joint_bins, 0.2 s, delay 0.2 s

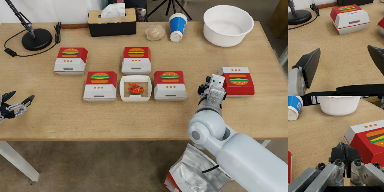R joints -96 -50 80 96 146 -6 62, 684 -311 105, 87 -35 -36, -37 -93 0, 3. L joints -110 -25 129 -90 -113 32 11, 635 387 111, 89 -29 -36, -31 -95 1, 71. Camera 151 -33 761, 58 -1 -82, -3 -100 -1

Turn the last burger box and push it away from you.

125 129 130 127 126 128 130 5 127 127 129 128 128 127 128 179
